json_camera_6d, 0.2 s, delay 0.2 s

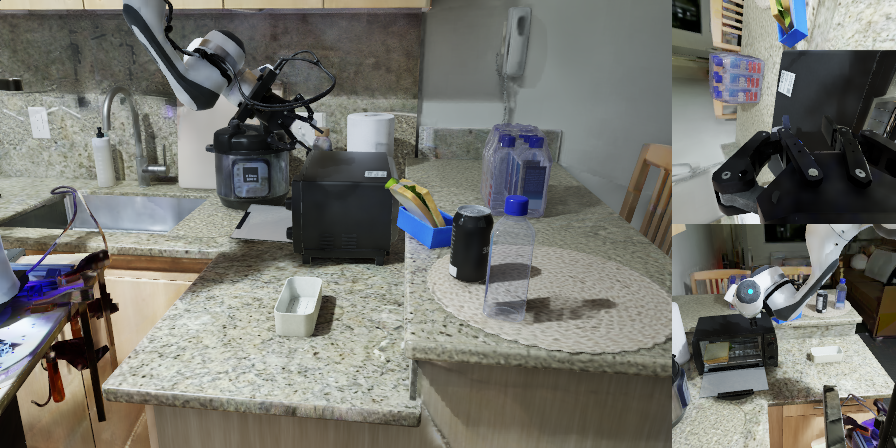R -54 -202 1279, 82 56 12, -57 80 15, 43. Camera 512, 0 -94 -33
{"arm": {"position": [-0.054, -0.202, 1.279], "rotation": [0.007, 0.192, -0.981, -0.574, 0.804, 0.153], "gripper": 0.043}}

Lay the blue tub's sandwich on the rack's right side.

{"arm": {"position": [-0.024, -0.182, 1.223], "rotation": [0.048, 0.154, -0.987, -0.636, 0.766, 0.089], "gripper": 0.043}}
